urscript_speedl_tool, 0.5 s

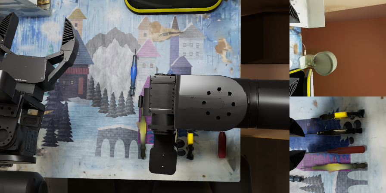R -26 808 -17, -1 100 -1, -100 -1 5, 26. L -242 629 151, 12 26 96, 99 -1 -12, 94. Camera 853, -9 100 -1, 100 9 0

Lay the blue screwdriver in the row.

speedl(in_tool([-0.071, 0.096, 0.001, -0.02, 0.00, 0.03]), a=5) # right
rq_move(184) # right
speedl(in_tool([0.000, 0.000, 0.000, 0.00, 0.00, 0.00]), a=5) # left
rq_move(0) # left
